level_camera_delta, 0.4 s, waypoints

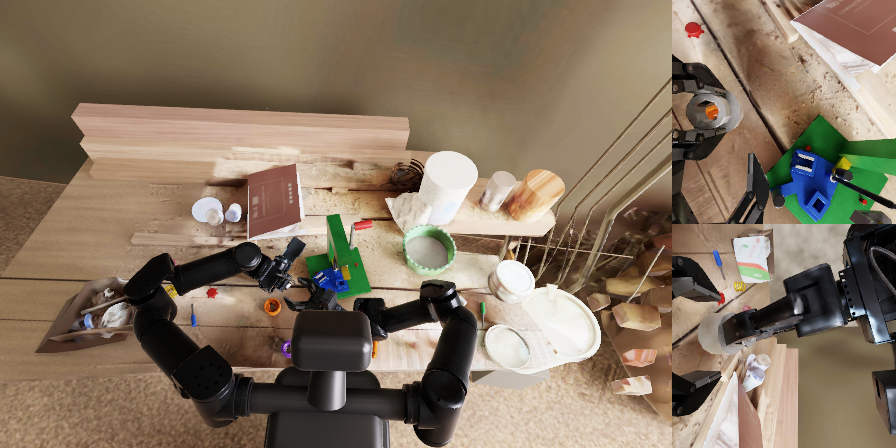R -124 1115 486, -85 1 53, 53 1 85, 72. L -168 1093 506, -7 94 33, 83 23 -50, 36. Camera 1276, 2 83 56, 100 -2 0

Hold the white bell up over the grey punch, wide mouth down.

R500500500500500500499 L511495498500502501485
